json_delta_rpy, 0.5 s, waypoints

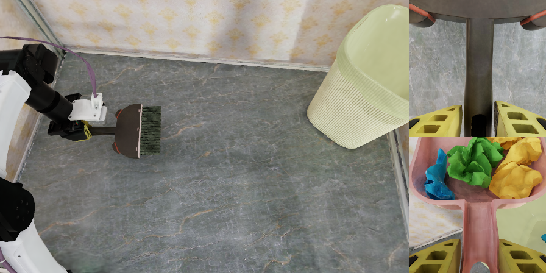R 485 -368 397, 88 22 -41, -6 -82 -57, 25. L 391 329 130, -5 -26 -97, -99 -14 9, 23. Camera 142 -1 757, 39 4 -92, 9 -100 0

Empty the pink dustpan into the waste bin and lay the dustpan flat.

{"right": {"position": {"x": 4.5, "y": -12.0, "z": 24.3}, "rotation": {"roll": 54.3, "pitch": 19.6, "yaw": -18.4}, "grip": 0.00}, "left": {"position": {"x": 0.3, "y": 0.0, "z": 0.0}, "grip": 0.00}}
